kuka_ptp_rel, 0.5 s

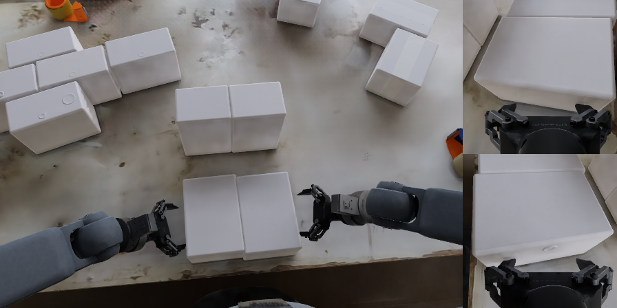R joints -150 -21 71 121 42 -17 -13, 326 -158 65, 22 51 -83, 97 -19 14, 102. L joints 151 13 -70 -124 -41 19 12, 318 162 64, 24 -50 -83, -96 -23 -14, 102. Camera 94 46 996, 42 -3 -91, -8 -100 0

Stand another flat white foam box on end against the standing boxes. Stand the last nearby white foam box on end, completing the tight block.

R: PTP_REL {A1 3.36, A2 1.32, A3 1.06, A4 1.40, A5 1.28, A6 -2.68, A7 -2.98}
L: PTP_REL {A1 -3.45, A2 -1.39, A3 -1.41, A4 -1.26, A5 -0.99, A6 2.97, A7 3.65}
